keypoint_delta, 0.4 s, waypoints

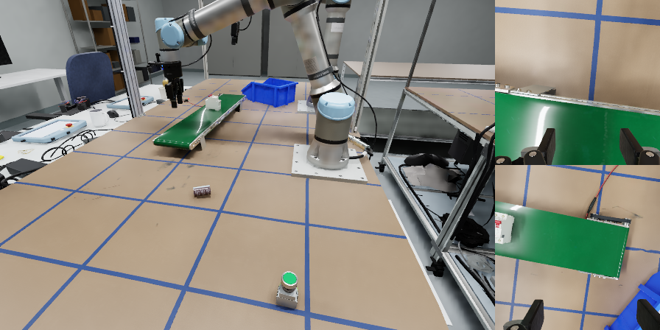R -70 87 1487, -9 100 4, 7 -3 100, 88. L -306 300 1068, 0 100 0, 12 0 99, 64. Camera 458, 0 49 87, 100 0 0

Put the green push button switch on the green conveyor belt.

R500500500 L467515322491499497510499504
